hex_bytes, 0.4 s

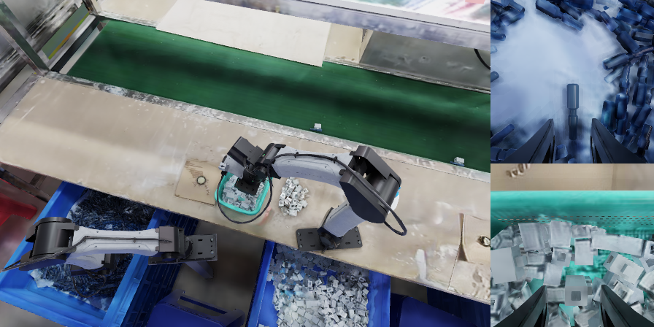R -6 833 362, -30 94 13, 37 -1 93, 41. L -499 1087 189, -32 87 36, 72 -2 70, 30. Camera 889, 0 89 46, 100 0 0

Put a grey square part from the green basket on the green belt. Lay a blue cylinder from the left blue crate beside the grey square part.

7E98018598008008009607CD7FD84A800800800B2B
